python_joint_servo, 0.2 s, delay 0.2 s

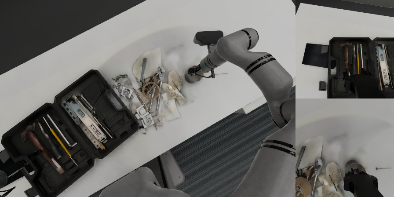R joints 23 61 -121 -61 -94 -70 196, 283 -488 41, 1 0 -100, -41 -91 0, 16. L joints -28 -74 98 112 114 106 -234, 298 296 142, 14 2 -99, 16 -99 0, 63. Camera 246 -192 706, 6 -5 -100, -49 -87 1
right.servo_j([0.399, 1.060, -2.121, -1.061, -1.645, -1.229, 3.422])
right.gripper.move(0.016)
left.servo_j([-0.497, -1.285, 1.706, 1.956, 1.997, 1.846, -4.082])
left.gripper.move(0.063)

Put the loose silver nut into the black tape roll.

right.servo_j([0.395, 1.074, -2.125, -1.056, -1.654, -1.216, 3.422])
right.gripper.move(0.031)
left.gripper.move(0.064)
